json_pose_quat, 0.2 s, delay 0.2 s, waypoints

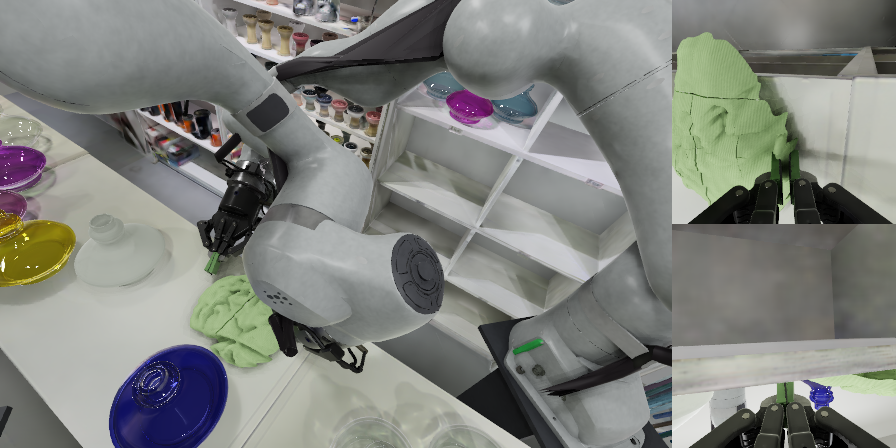R 267 113 23, -82 42 -40, -46 -89 1, 0. L 115 -19 19, 30 29 -91, -64 -64 -42, 9. Camera -112 2 538, 65 -21 -72, -20 -97 10
{"right": {"position": [0.267, 0.113, 0.023], "rotation": [0.125, -0.811, 0.200, 0.535], "gripper": 0.000}, "left": {"position": [0.115, -0.019, 0.019], "rotation": [0.197, -0.903, 0.373, -0.086], "gripper": 0.009}}

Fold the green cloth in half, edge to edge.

{"right": {"position": [0.269, 0.113, 0.011], "rotation": [0.122, -0.817, 0.191, 0.530]}, "left": {"position": [0.116, -0.018, 0.029], "rotation": [0.200, -0.901, 0.376, -0.085], "gripper": 0.000}}
